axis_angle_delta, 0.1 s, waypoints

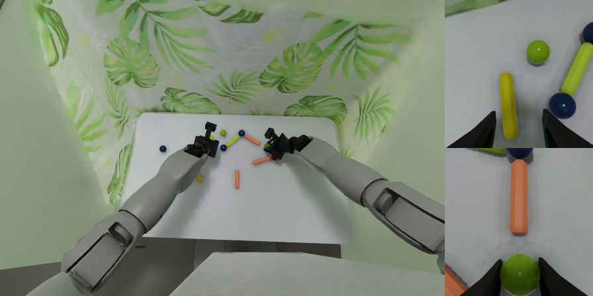R 570 -140 23, 33 53 -78, 85 -53 0, 34. L 572 126 69, 58 -22 -79, -35 -94 0, 44. Base. Head 0 66. Camera 159 63 984, 39 1 -92, 0 -100 -1

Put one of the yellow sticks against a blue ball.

right position: 0.0 0.4 -0.2; rotation: -0.58 0.81 -0.09 0.4; gripper: 2.4
left position: -0.2 0.6 -0.2; rotation: 0.09 0.06 0.99 3.3; gripper: 4.5
base: 0.0 0.0 0.1
